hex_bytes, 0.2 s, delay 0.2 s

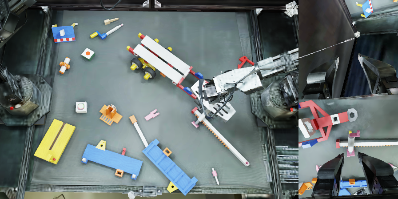R 197 908 303, 2 100 2, 68 0 -73, 29. L -217 599 625, -42 77 48, -41 31 -86, 43. Camera 993, 0 93 35, 100 0 0

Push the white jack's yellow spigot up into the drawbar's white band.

8058038008008008008689158138637AE97F8FC451
